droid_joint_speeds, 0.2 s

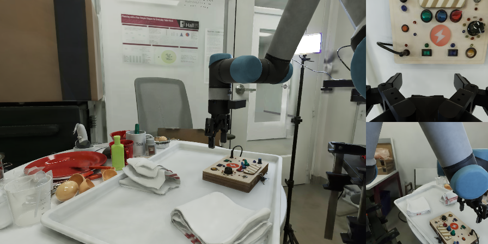R joints -223 -60 123 -153 -90 150, 452 -235 92, 0 1 -100, 22 98 1, 84. Camera 270 493 296, 39 -90 -17, -92 -40 0

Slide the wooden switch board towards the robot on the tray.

[-0.02, -0.09, 0.03, 0.05, 0.00, -0.02, 0.00]
